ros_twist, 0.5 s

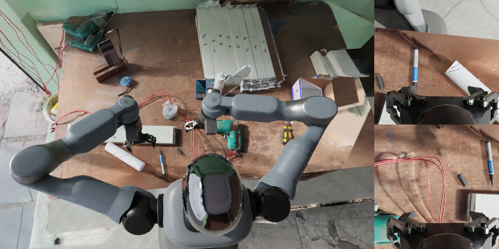R 358 -10 126, 0 19 -98, 2 98 19, 103. L 287 255 117, -27 -4 -96, -14 99 0, 103. Camera -28 53 1201, 37 -1 -93, -6 -100 -1

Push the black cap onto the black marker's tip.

right_twist: {linear: {x: -0.080, y: 0.124, z: -0.050}, angular: {x: -0.26, y: -0.18, z: 0.85}}
right_gripper: {position: 0.103}
left_twist: {linear: {x: 0.000, y: 0.000, z: 0.000}, angular: {x: 0.00, y: 0.00, z: 0.00}}
left_gripper: {position: 0.103}
